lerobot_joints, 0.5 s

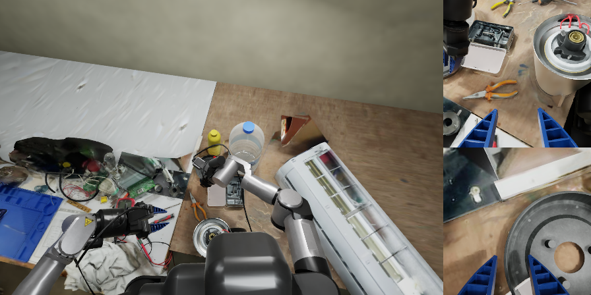R joints -76 -17 65 -55 -69 52 -93, 502 98 43, 28 42 -86, 82 -57 -1, 30. L joints 47 87 47 -127 -44 -58 -19, 260 227 255, 20 -74 -64, -97 -26 0, 38. Camera 50 13 1150, 49 -1 -87, -3 -100 -1
{"right_j1.pos": -76.2, "right_j2.pos": -17.3, "right_j3.pos": 64.8, "right_j4.pos": -55.3, "right_j5.pos": -69.3, "right_j6.pos": 52.0, "right_j7.pos": -92.7, "right_grip.pos": 29, "left_j1.pos": 46.6, "left_j2.pos": 86.7, "left_j3.pos": 46.8, "left_j4.pos": -127.2, "left_j5.pos": -43.8, "left_j6.pos": -58.0, "left_j7.pos": -18.6, "left_grip.pos": 37}

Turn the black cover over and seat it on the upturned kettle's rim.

{"right_j1.pos": -76.3, "right_j2.pos": -12.2, "right_j3.pos": 64.5, "right_j4.pos": -45.9, "right_j5.pos": -70.9, "right_j6.pos": 49.7, "right_j7.pos": -97.9, "right_grip.pos": 29, "left_j1.pos": 46.6, "left_j2.pos": 86.7, "left_j3.pos": 46.8, "left_j4.pos": -127.2, "left_j5.pos": -43.8, "left_j6.pos": -58.0, "left_j7.pos": -18.6, "left_grip.pos": 38}
